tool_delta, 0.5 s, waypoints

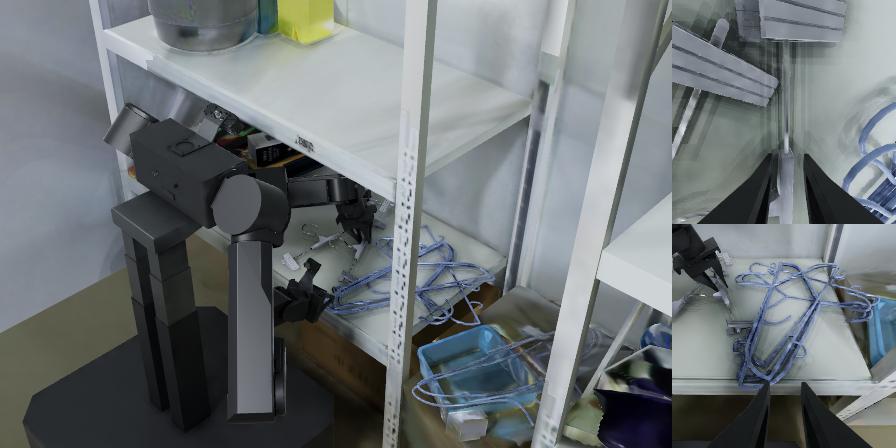R -22 1298 1485, 64 41 65, 72 0 -70, 23. L 79 1393 1831, 29 96 -7, 91 -29 -31, 24. Camera 1410, 0 59 81, 100 0 0

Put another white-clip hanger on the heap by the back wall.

R500500500500500500501 L501500503500499499501
